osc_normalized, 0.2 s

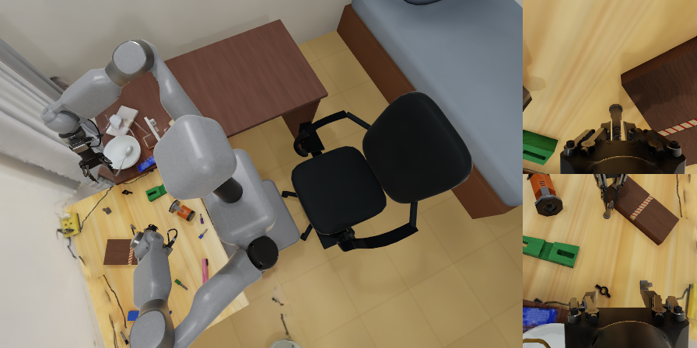R 451 -351 167, 13 42 -90, 94 25 24, 62. L 411 -106 19, 28 -41 -87, 83 56 0, 18. Camera -7 210 1188, -13 -28 -95, -90 43 0

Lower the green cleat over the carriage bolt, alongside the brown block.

[-0.234, 0.106, -0.124, -0.135, -0.052, 0.361, -0.26, -0.030, 0.050, 0.101, 0.000, 0.000, 0.000, 0.61]
